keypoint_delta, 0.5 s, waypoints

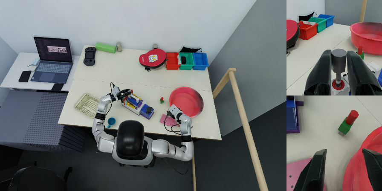R 205 965 406, -44 57 70, 68 -30 67, 41. L -78 884 500, 89 2 45, 45 -1 -90, 15. Camera 1083, 2 88 47, 100 -2 0

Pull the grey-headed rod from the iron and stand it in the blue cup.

R536485443583561474505528481 L486446482496518501511517474
